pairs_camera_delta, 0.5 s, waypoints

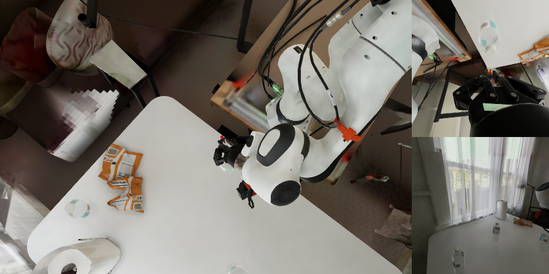R 58 16 938, -32 -33 89, -87 48 -14, 22. Camera 1145, 0 -27 -96

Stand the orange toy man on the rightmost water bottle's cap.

position x=+20 y=+38 z=-16 rotation rx=+13.2 ry=-4.3 rz=+6.9 grip=-22
